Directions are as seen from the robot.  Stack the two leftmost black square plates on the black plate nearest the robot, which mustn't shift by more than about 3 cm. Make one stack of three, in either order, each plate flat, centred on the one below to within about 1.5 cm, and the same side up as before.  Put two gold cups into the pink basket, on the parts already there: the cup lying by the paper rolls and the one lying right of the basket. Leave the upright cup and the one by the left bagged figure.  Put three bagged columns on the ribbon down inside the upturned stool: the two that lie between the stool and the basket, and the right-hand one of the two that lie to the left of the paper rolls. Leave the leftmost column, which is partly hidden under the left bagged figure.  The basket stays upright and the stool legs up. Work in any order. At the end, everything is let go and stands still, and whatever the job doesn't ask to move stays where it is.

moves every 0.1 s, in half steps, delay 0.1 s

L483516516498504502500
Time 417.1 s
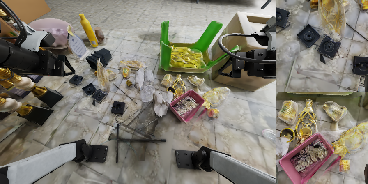C560 R582561306502587549600501494098 L424563312502589546600501495098

L469534530496508501500
L454550546491512503500
L451558555491516503500
L457554558495520503500
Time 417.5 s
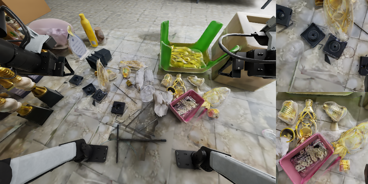C560 R582561306502587549600501494098 L418568316501591542600502495098

L457552556498520502500
L457550556498522502500
L455550556496522501500
L455552556496522501500
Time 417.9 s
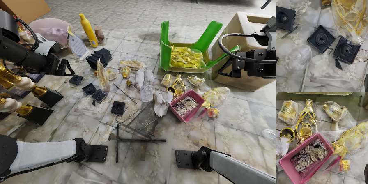C560 R582561306502587549600501494098 L410577323502593537599503488098

L455548558498522502500
L454538560502522502500
L452534563502520502500
L452536563502520502500
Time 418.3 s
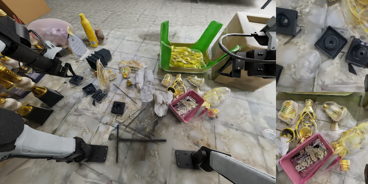C560 R582561306502587549600501494098 L402588331504595531598502481098

L452538559500520502500
L453542557498520500500
L451544555498520500500
L453544553496520499500
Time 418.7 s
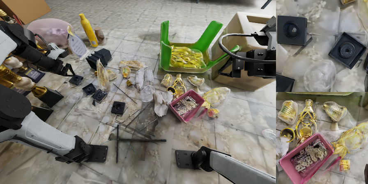C560 R582561306502587549600501494098 L394596340505596528596503473098

L454546549496520499500
L458542546494518499500
L466538535494518497500
L474532524492514497500
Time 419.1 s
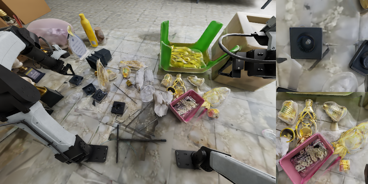C560 R582561306502587549600501494098 L385603350505596527594505466098

L489524506493512495500
L494520501491510493500
L494520497491508493500
L492520501491508493500
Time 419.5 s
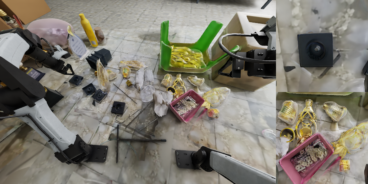C560 R582561306502587549600501494098 L381607354505596526592506462098

L495524495489506492500
L499522494489506492500
L501520494491506493500
L499520494491506493500
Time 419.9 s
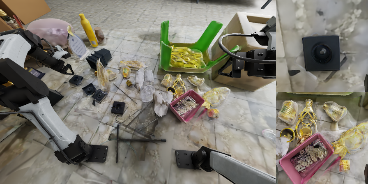C560 R582561306502587549600501494098 L379609356505597525592506460098

L499518494491506493500
L500516490491504493500
L504514484491504493500
L507512483491502493500
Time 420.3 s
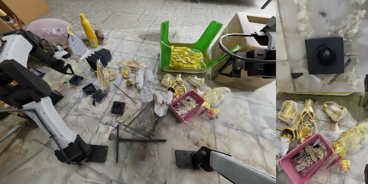C560 R582561306502587549600501494098 L378610357505597525591506459098

L508510485491502493500
L508510485491502493500
L506510487493502493500
L506508489495502495500
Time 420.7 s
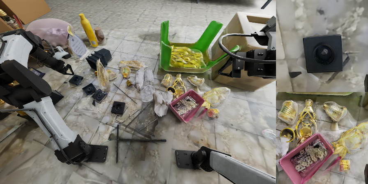C560 R582561306502587549600501494098 L378611356506597522591504458098

L505504495
L504502501
L504500503
hold
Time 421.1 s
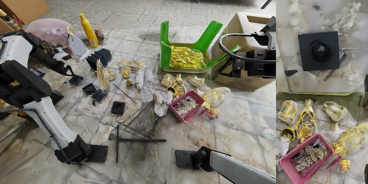C560 R582561306502587549600501494098 L379611355508598520591501458098

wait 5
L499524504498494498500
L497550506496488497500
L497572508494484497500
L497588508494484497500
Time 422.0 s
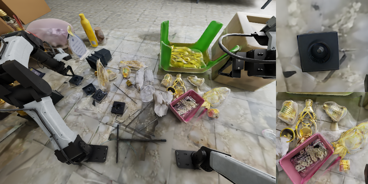C560 R582561306502587549600501494098 L379614355509598519591499459098

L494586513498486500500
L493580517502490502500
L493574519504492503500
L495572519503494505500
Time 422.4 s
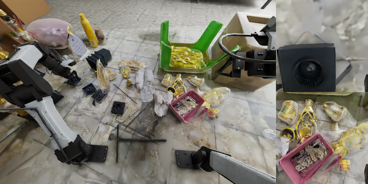C560 R582561306502587549600501494098 L379626355511598517593496463098

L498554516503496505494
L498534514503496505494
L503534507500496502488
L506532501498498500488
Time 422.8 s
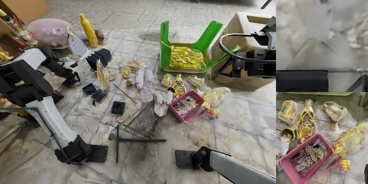C560 R582561306502587549600501494098 L377630357509598519593499464090

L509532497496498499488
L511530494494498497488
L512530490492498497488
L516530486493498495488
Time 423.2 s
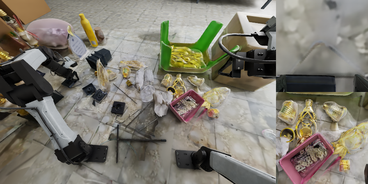C560 R582561306502587549600501494098 L376630359506597522593502464072

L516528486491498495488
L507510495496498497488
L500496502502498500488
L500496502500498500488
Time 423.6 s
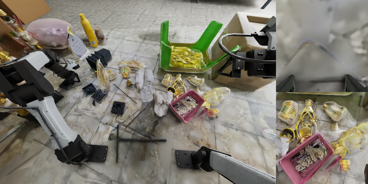C560 R582561306502587549600501494098 L378634357509598518594498465054

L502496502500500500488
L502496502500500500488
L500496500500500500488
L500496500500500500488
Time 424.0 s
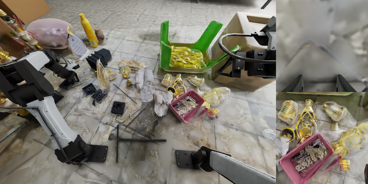C560 R582561306502587549600501494098 L378634357508598518594498466035

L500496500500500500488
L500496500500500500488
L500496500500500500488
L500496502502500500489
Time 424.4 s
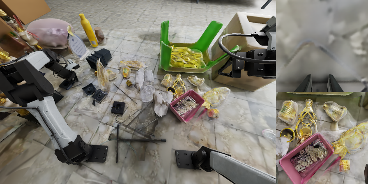C560 R582561306502587549600501494098 L378634357509598518594498466017

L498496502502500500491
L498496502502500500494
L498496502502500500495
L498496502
